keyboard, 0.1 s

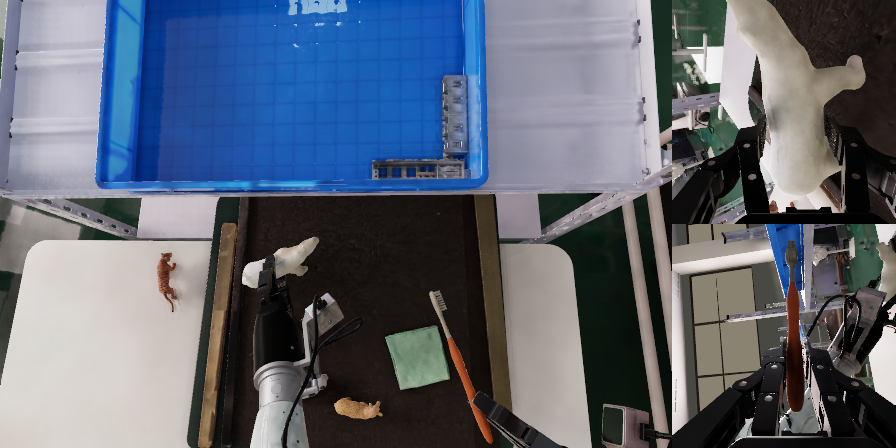R 118 553 -88, -78 -2 62, -10 99 -9, 13. L -194 785 106, -19 61 77, 25 79 -57, 48. Camera 895, -10 97 24, 99 10 0

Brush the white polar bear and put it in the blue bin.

R> x13 L> x45
